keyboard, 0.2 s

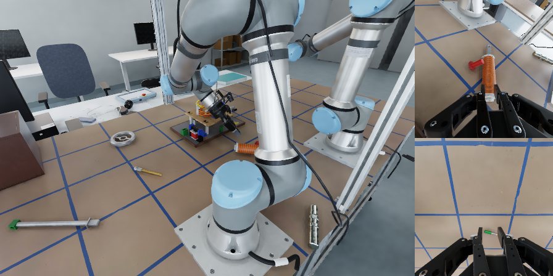R 410 422 1193, 26 94 22, -64 0 76, 34. L 134 492 806, 64 71 -30, -13 -29 -95, 23. Camera 579, -1 54 84, 100 1 0

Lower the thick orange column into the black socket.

R> x1 L> d1 f1 s1
